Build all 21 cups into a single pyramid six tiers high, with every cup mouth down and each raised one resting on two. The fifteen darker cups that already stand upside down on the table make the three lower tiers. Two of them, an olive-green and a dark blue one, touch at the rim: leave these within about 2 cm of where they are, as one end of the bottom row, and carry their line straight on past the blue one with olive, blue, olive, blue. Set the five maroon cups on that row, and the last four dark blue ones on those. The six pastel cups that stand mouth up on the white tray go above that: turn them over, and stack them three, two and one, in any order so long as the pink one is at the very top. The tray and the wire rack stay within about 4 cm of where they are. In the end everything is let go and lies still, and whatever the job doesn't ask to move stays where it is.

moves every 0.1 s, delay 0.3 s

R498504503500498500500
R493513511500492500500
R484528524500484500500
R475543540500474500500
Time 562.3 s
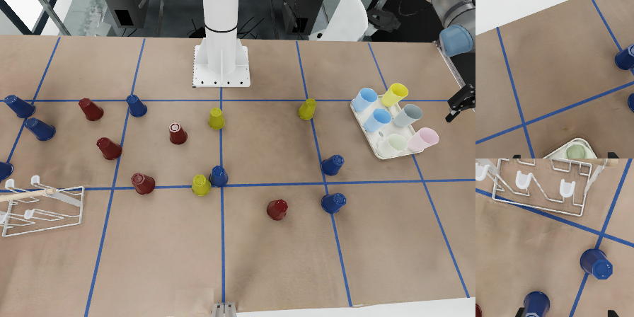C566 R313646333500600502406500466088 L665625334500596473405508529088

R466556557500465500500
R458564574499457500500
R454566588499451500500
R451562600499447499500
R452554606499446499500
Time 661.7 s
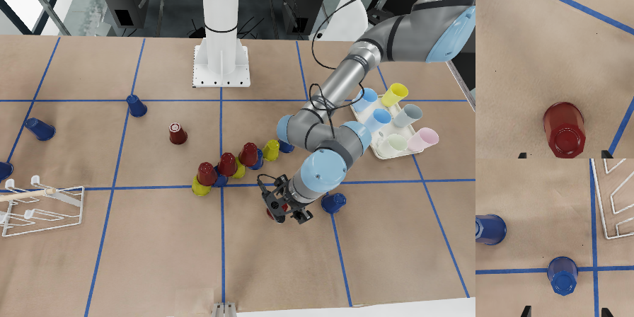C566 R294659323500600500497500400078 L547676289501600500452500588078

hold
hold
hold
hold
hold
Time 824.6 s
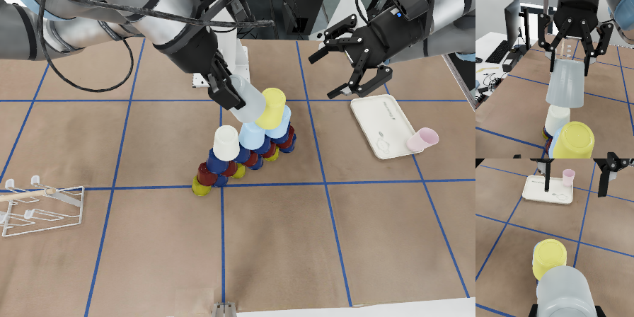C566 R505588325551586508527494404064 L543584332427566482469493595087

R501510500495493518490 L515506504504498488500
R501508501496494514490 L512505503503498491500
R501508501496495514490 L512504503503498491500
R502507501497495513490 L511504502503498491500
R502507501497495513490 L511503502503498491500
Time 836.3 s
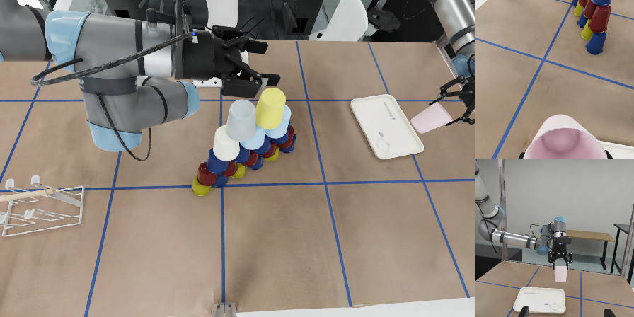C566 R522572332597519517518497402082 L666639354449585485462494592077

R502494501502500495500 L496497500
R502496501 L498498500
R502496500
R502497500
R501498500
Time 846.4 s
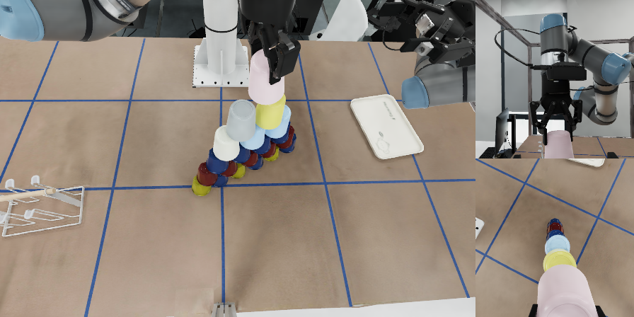C566 R517578331514599505545498411063 L565558339401500485485500599087

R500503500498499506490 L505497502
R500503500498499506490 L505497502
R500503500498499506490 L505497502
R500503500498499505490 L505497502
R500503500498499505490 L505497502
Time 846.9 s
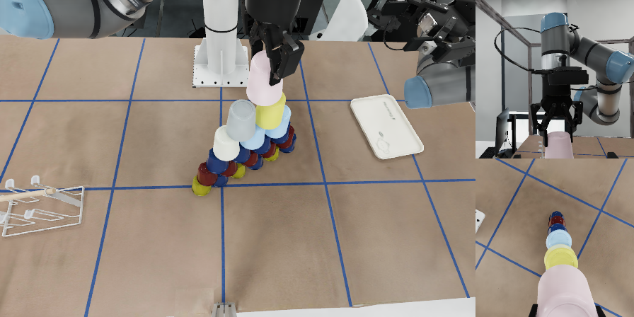C566 R517579331508600503546499411063 L566557339401500485485500599087

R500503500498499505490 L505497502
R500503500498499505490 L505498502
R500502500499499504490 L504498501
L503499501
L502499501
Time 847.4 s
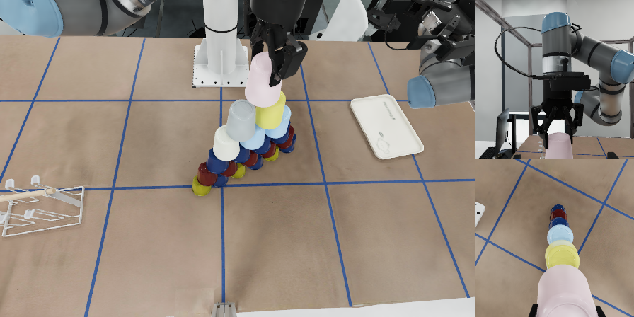C566 R517579331503600501547499412063 L567557339401500485485500599087

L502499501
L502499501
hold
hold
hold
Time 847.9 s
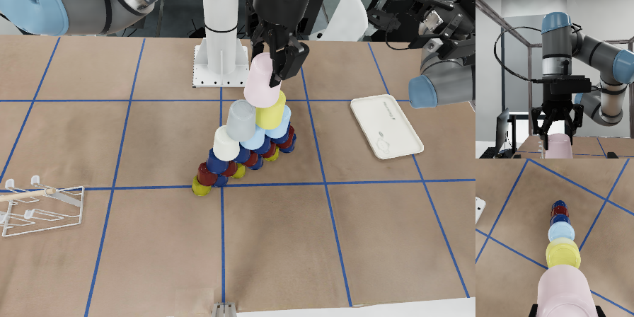C566 R517580331500600500548500412063 L568557340401499485485500599087

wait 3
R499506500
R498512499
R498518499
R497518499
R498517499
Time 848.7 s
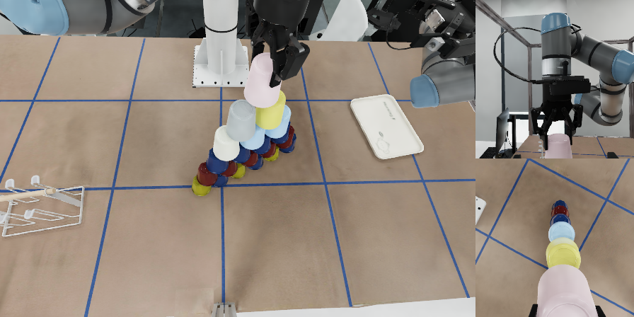C566 R517580331500600500548500412063 L568556340401500485485500599087

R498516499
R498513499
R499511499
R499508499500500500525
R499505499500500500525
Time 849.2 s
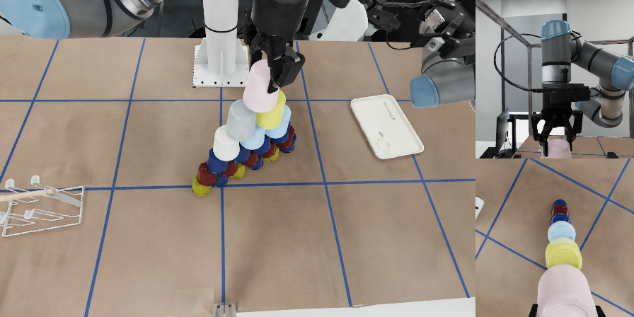C566 R517585331500600500548500412063 L568556340401500485485500599087

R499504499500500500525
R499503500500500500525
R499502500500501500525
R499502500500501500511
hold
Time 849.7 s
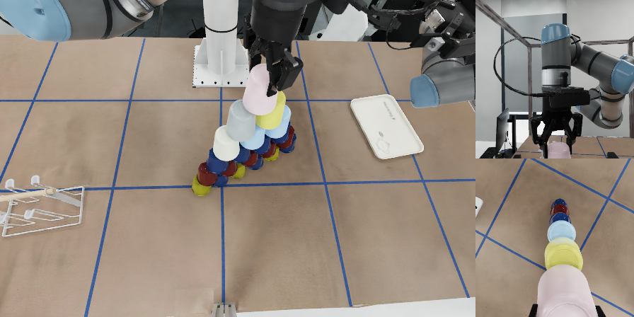C566 R517586331500600500548500412070 L568556340401500485485500599087

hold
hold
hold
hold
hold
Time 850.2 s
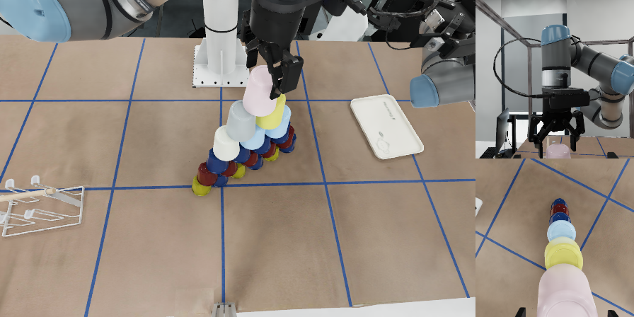C566 R517587331500600500547500412088 L568556340401500485485500599087

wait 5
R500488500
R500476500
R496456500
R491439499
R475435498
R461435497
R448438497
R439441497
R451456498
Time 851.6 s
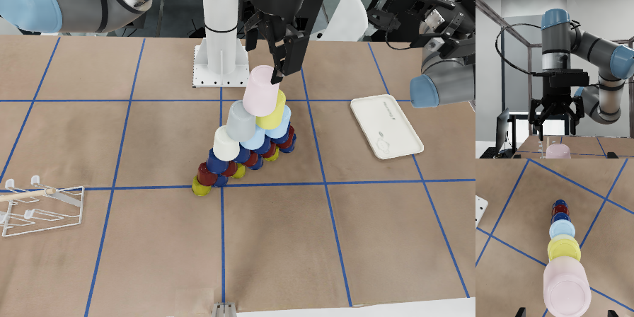C566 R514575331500600500547500412088 L568556340401500485485500599087

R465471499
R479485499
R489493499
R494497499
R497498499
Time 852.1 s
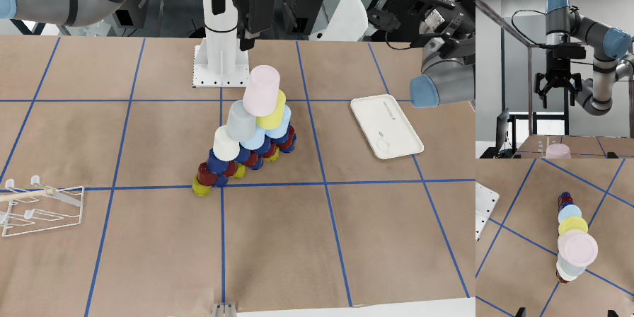C566 R500559330500600500547500412088 L568556340401500485485500599087

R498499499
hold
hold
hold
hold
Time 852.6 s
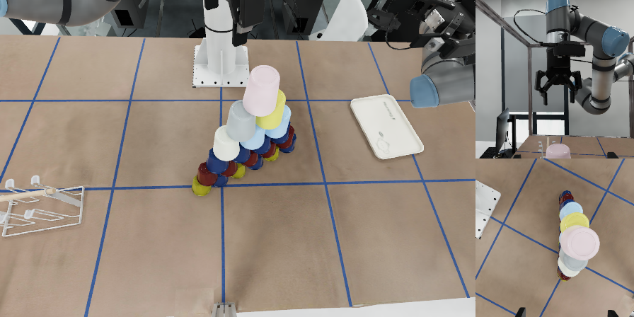C566 R498558330500600500547500412088 L568556340401500485485500599087

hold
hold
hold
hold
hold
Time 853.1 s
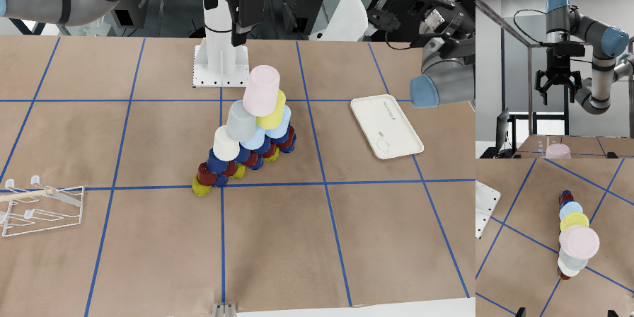C566 R498558330500600500547500412088 L568556340401500485485500599087

hold
hold
hold
hold
hold
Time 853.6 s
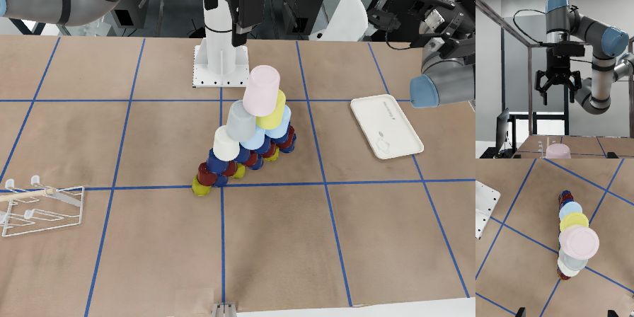C566 R498558330500600500547500412088 L568556340401500485485500599087

hold
hold
hold
hold
hold
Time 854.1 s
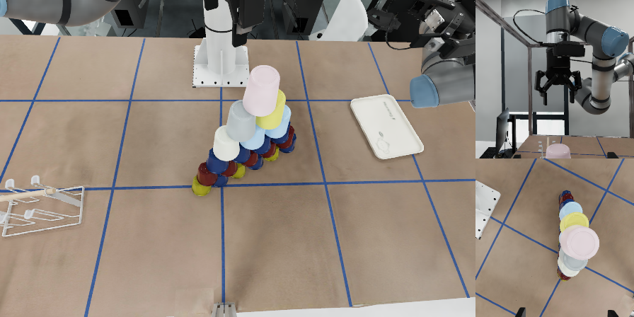C566 R498558330500600500547500412088 L568556340401500485485500599087

done
